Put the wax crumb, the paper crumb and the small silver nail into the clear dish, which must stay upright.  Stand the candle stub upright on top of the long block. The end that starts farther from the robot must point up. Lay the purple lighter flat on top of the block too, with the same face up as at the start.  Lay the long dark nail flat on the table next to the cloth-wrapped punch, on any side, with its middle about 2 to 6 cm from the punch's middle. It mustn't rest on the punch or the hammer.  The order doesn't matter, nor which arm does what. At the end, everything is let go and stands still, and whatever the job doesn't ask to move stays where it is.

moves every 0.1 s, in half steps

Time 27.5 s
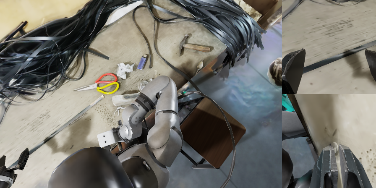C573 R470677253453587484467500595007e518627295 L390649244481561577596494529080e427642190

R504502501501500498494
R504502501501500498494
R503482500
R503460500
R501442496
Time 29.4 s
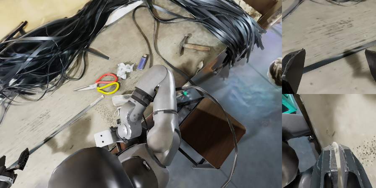C573 R470667254454587483467501595007e515612298 L390649244481561577596494529080e427642190

R514488542503502492494
R523482564504504488494
R529484566502504484494
R530484571501504481494
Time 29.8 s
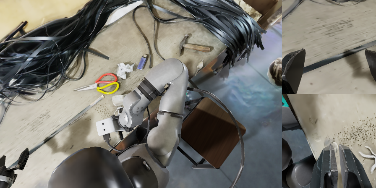C573 R474663264460591486470501595007e523602297 L390649244481561577596494529080e427642190

R521488550502502487494
R519492556504504488494
R523494566505504486494
R527492586509506484494
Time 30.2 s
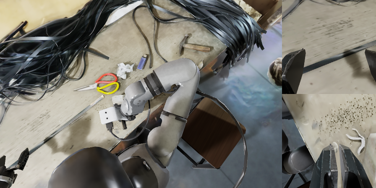C573 R479662274469594487472504596007e529598295 L390649244481561577596494529080e427642190

R519494566508504489494
R522496565507504487494
R529496573508506486494
R535494587509508484494
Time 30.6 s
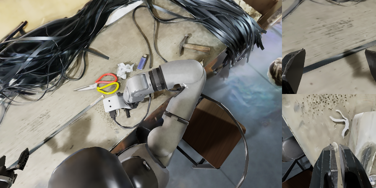C573 R485661284477597489474505596007e532596294 L390649244481561577596494529080e427642190

R525496568508506489494
R530498568509506487494
R538498570509506484494
R546498583510508483494
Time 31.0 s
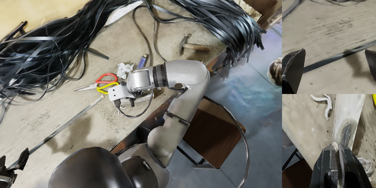C573 R491661294486599491476505597007e534596292 L390649244481561577596494529080e427642190

R535498565509506487494
R537500564511506488494
R545500567511508485494
R551502576512508484494
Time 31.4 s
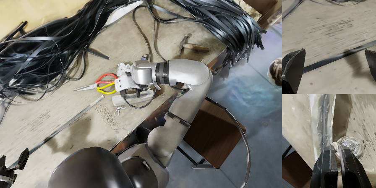C573 R498662303495600494480504598007e535596292 L390649244481561577596494529080e427642190

R537500559509506487494
R526514546509504491494
R521526535507504493494
R515528531506504495494
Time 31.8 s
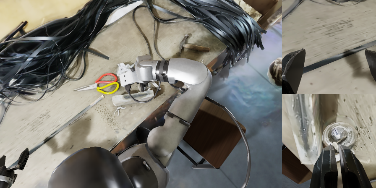C573 R503665309501600496482504598007e535597292 L390649244481561577596494529080e427642190

R508526523507502497494
R503522520506502499494
R501520516
R501516513
